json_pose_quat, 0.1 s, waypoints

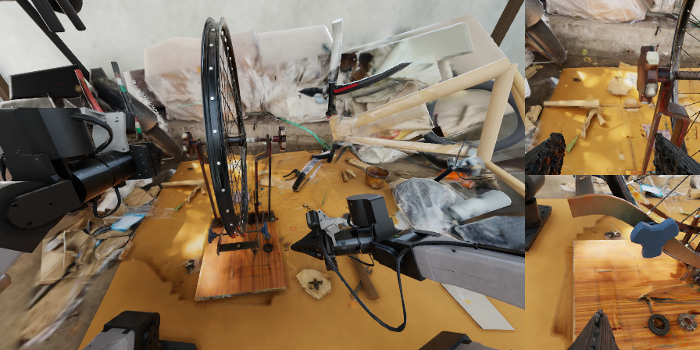R 195 -39 170, 5 95 -32, 100 -3 9, 0. L 262 317 401, 97 15 -19, 16 -99 0, 57. Camera -85 6 556, 85 9 -52, 8 -100 -4
{"right": {"position": [0.195, -0.039, 0.170], "rotation": [0.381, -0.563, -0.585, -0.443], "gripper": 0.000}, "left": {"position": [0.262, 0.317, 0.401], "rotation": [0.049, -0.768, -0.061, -0.636], "gripper": 0.057}}

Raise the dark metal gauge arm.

{"right": {"position": [0.184, -0.046, 0.146], "rotation": [0.398, -0.592, -0.575, -0.400]}, "left": {"position": [0.262, 0.318, 0.400], "rotation": [0.047, -0.767, -0.062, -0.637], "gripper": 0.056}}
